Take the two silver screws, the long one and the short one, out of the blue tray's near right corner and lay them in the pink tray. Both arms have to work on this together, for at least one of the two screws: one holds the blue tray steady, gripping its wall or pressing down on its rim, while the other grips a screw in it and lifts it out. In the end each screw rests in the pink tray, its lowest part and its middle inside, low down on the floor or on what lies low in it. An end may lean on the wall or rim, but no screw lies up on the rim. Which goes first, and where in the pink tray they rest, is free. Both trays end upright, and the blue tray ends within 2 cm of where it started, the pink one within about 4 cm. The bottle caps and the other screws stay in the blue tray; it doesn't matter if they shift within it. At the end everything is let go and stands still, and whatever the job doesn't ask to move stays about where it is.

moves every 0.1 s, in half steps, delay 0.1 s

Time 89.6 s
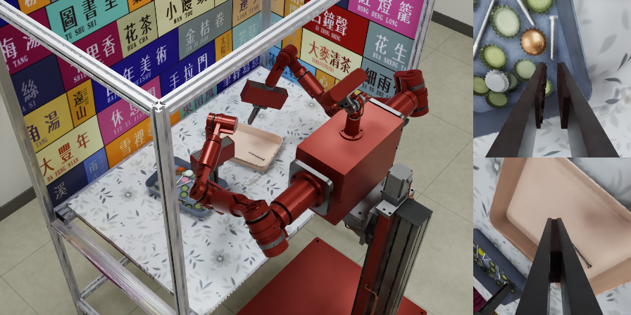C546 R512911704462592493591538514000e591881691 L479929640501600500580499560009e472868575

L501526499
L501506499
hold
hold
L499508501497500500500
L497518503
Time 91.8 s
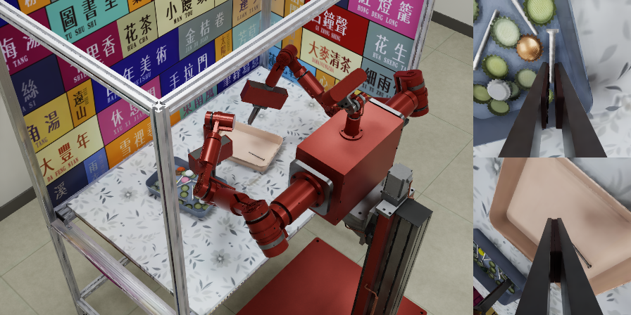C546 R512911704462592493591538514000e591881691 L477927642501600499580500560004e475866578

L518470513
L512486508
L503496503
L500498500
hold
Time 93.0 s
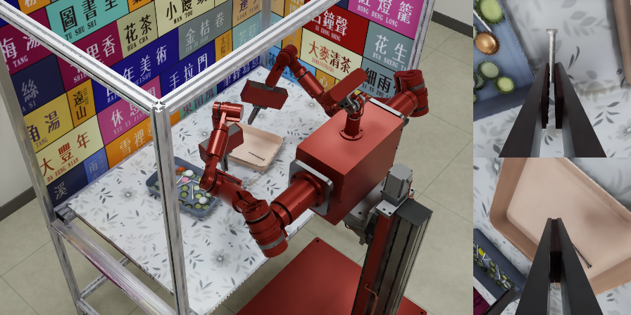C546 R512911704462592493591538514000e591881691 L491921651509599506580489560004e480863583

L612500565518500475497
L607502562518500478497e517490512
L600502560516500479497e502476511
L572512542512500483497
L547522527509500489497
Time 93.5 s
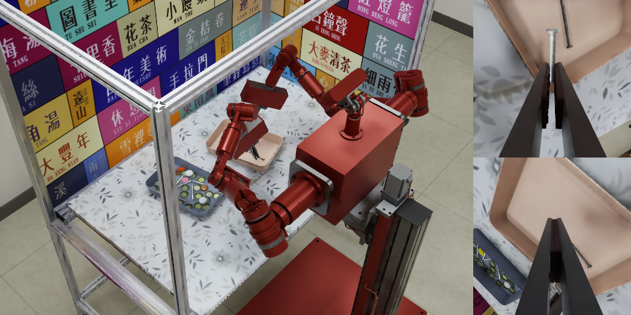C546 R512911704462592493591538514000e591881691 L520922668530593521574463556004e486863586

L524544514503500494497
L507558504
L503548500
L501534499
L500516500
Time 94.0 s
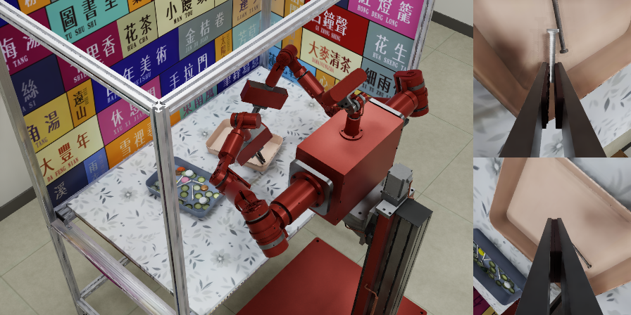C546 R512911704462592493591538514000e591881691 L524933671533591524573459555004e487864586

hold
hold
hold
hold
L500500500500502500517
L500500500501502501517
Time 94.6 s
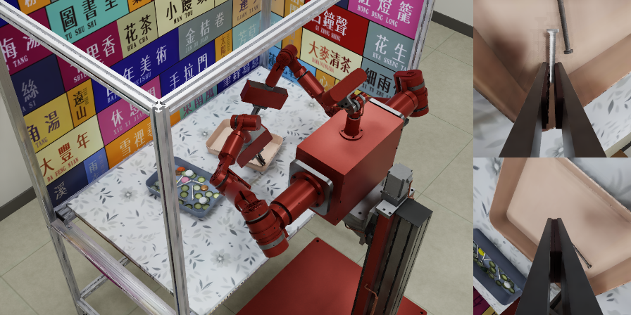C546 R512911704462592493591538514000e591881691 L525934671534591523573459555008e487865586

L500500500501500501508
hold
hold
hold
L497482497
L492466494
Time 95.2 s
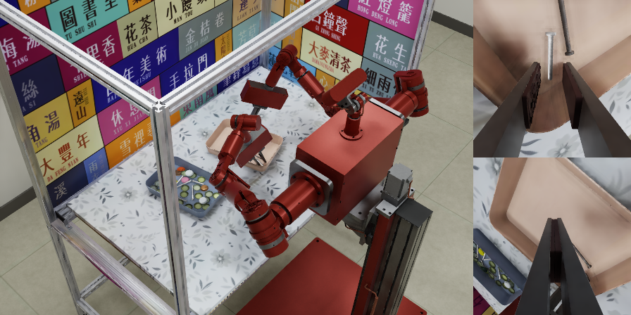C546 R512911704462592493591538514000e591881691 L524934670533591524573460555020e487864586

L492448494e499502499
L495434494e501500501
L485434473
L473436451
L471456454
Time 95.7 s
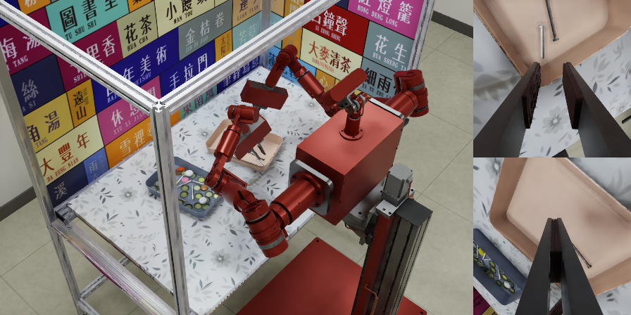C546 R512911704462592493591538514000e591881691 L522918665533591524573459555020e483864584

L477472464
L488488481e493512490
L496498496e504510499
hold
hold
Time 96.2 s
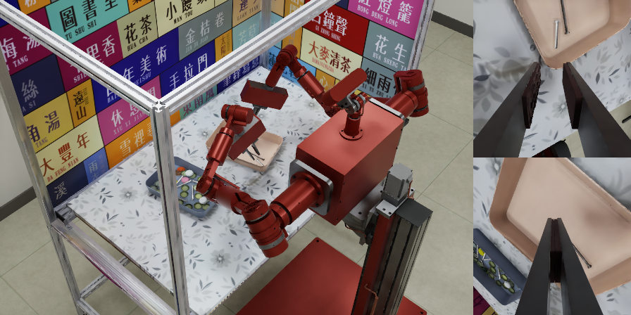C546 R512911704462592493591538514000e591881691 L517913660533591524573459555020e477865580

hold
hold
hold
hold
hold
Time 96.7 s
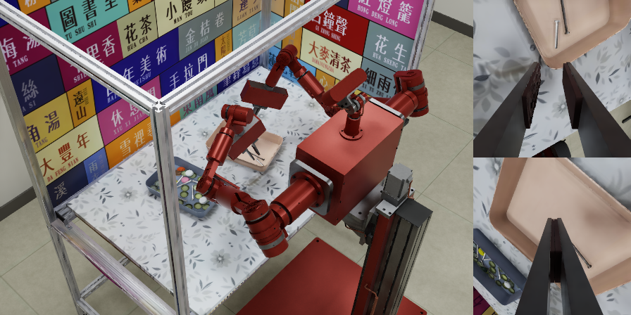C546 R512911704462592493591538514000e591881691 L517913660533591524573459555020e477865580

hold
hold
hold
hold
hold
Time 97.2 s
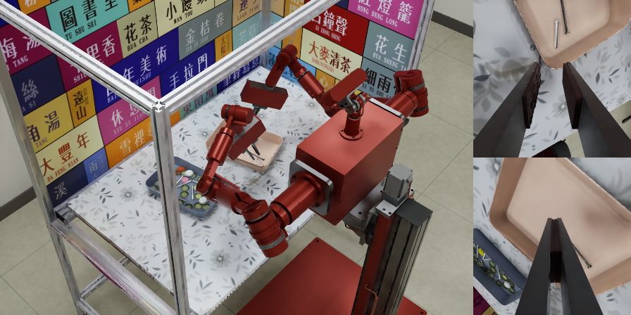C546 R512911704462592493591538514000e591881691 L517913660533591524573459555020e477865580

hold
hold
hold
hold
hold
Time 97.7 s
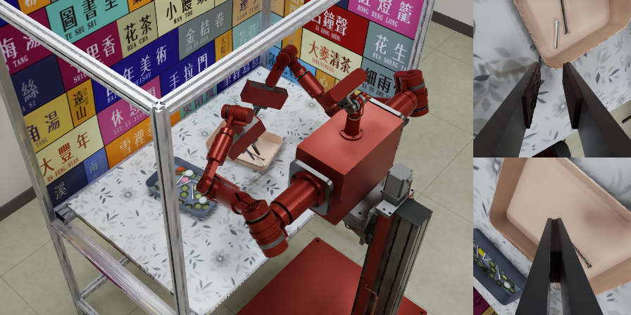C546 R512911704462592493591538514000e591881691 L517913660533591524573459555020e477865580

done
